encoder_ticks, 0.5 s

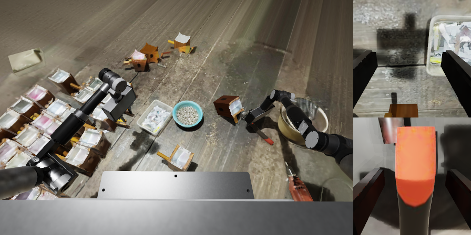R joints 141 -77 -79 -8 -1 61 -46, 642 -475 18, -1 0 -100, 50 -86 0, 46. L joints -110 -89 128 -89 -14 104 -100, 568 249 226, -1 0 -100, 87 -50 0, 48. Torso joints 48. Base. Camera 149 -3 968, 49 0 -87, 0 -100 0
3657,1168,1148,1958,2034,2739,1522,46,795,1035,3507,1034,1893,3237,915,48,48,0,0,2048

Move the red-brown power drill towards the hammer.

3602,1160,1154,1798,2040,2839,1521,82,795,1035,3507,1034,1893,3237,915,48,48,0,0,2048
